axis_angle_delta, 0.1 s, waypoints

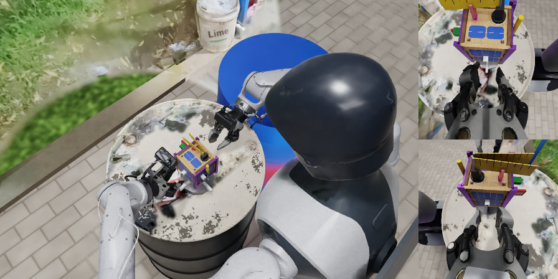R 395 -57 150, 1 87 -50, 100 -1 0, 33. L 394 125 154, 0 -79 -62, -100 0 0, 33. Camera -13 398 1192, 36 -37 -86, -72 -70 0

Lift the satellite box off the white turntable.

right position: 0.0 0.0 0.0; rotation: 0.44 0.35 0.83 0.3; gripper: 3.4
left position: 0.0 0.1 0.0; rotation: 0.45 0.53 -0.72 0.1; gripper: 3.2
